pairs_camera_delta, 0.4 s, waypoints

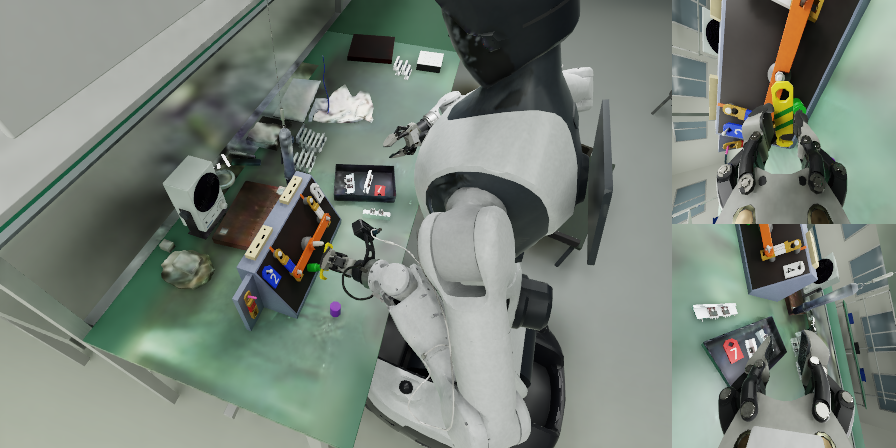R 170 -234 1193, -85 53 1, -50 -79 -37, 36. L -20 100 1024, -70 -16 70, 61 36 70, 25. Camera 995, 0 -62 -79

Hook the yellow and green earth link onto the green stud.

R: grip=+1 | L: position x=-2 y=-12 z=+3 rotation rx=+1.0 ry=-1.7 rz=+1.4 grip=-25
